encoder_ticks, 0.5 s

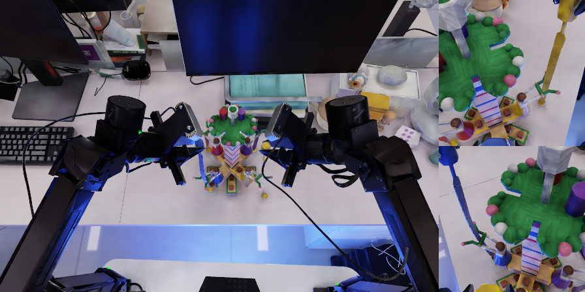R joints 22 84 102 -64 -37 -31, 289 -72 356, 28 76 -59, 93 -36 -3, 18. L joints -25 80 98 -59 30 27, 290 74 356, 33 -73 -59, -91 -41 0, 18. Camera 13 3 945, 43 4 -90, 4 -100 -3
2297,3000,3203,1325,1628,1700,18,1763,2964,3167,1371,2387,2356,18

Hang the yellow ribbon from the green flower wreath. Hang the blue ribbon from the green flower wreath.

2313,3026,3198,1387,1649,1717,5,1755,2997,3166,1413,2398,2359,4
